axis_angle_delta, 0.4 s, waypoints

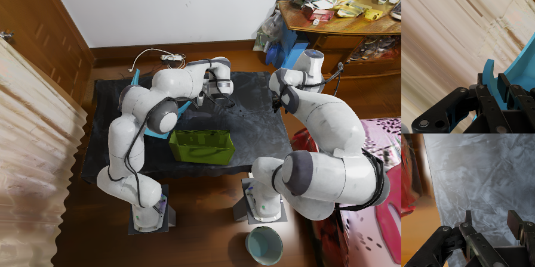R 339 -402 996, -6 0 -100, 11 99 -1, 50. L 456 185 1079, -2 100 8, 72 7 -69, 21. Camera -197 42 1842, 46 -3 -89, -7 -100 0

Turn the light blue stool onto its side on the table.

right position: 3.2 1.8 3.4; rotation: -0.05 -0.77 -0.64 4.4; gripper: 5.1
left rotation: -0.84 0.19 -0.50 0.1; gripper: 0.0
